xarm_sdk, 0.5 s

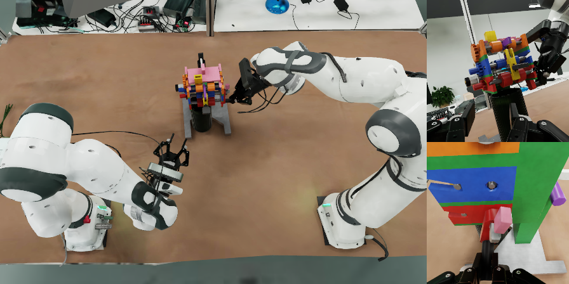R 434 -83 194, -9 66 -74, 99 10 -3, 17. L 247 135 214, 92 -36 15, -31 -92 -26, 44. Camera -177 3 1172, 39 0 -92, -1 -100 0
right.set_servo_cartesian([433.9, -82.9, 194.3, -177.8, -42.0, 94.4])
right.set_gripper_position(169)
left.set_servo_cartesian([246.8, 134.6, 214.0, -59.0, -72.6, -140.9])
left.set_gripper_position(447)

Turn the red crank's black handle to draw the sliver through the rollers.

right.set_servo_cartesian([446.0, -83.5, 195.8, -179.6, -43.0, 95.3])
right.set_gripper_position(0)
left.set_gripper_position(452)
